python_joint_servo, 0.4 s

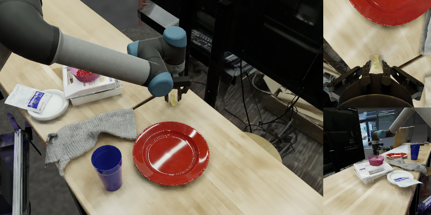R joints -179 -48 82 -124 -90 101, 709 145 32, 0 0 -100, -98 18 0, 36. Camera 418 -665 924, 19 64 -74, 96 -29 0
arm.servo_j([-3.127, -0.839, 1.426, -2.159, -1.568, 1.771])
arm.gripper.move(0.036)

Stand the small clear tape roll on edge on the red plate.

arm.servo_j([-3.129, -0.837, 1.429, -2.162, -1.568, 1.769])
